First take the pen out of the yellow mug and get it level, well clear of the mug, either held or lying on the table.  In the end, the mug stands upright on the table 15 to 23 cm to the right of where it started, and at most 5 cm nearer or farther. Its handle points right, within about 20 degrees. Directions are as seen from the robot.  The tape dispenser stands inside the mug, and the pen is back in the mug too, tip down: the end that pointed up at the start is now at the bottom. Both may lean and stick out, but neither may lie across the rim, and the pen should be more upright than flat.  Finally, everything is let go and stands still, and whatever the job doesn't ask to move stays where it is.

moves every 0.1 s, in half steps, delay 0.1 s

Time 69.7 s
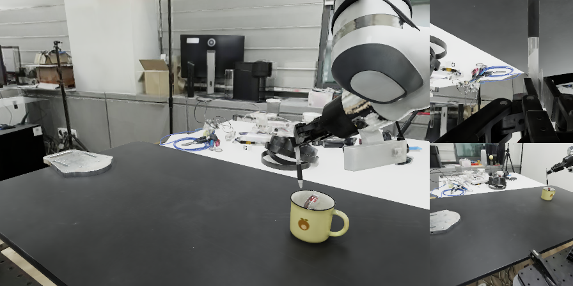C517 R547547413463557573410497456013e481452313

R515498501508502498490
R508502500
hold
hold
R496496501
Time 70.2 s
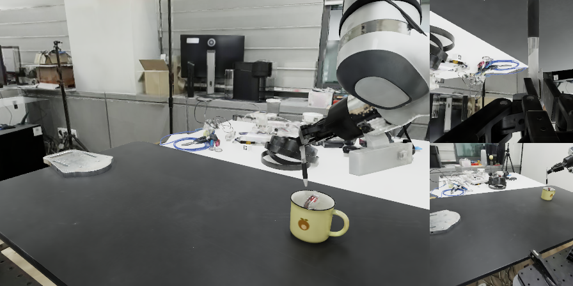C517 R550547413464554576410500457013e481454313

R496496501
R496496499
R497498496
R497500496
R497500496
R499530494
R501560494
R501566494
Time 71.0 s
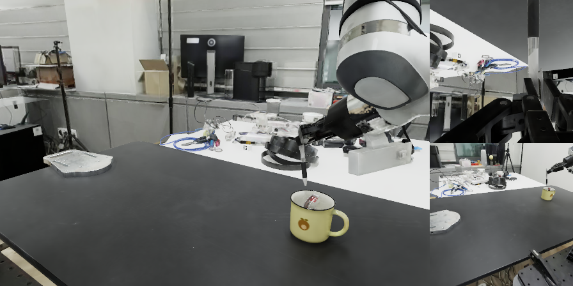C517 R550548414464554576410500457013e482455313

R503586493
R507590496
R512588500
R515570503497500495490
R515564505495500493490
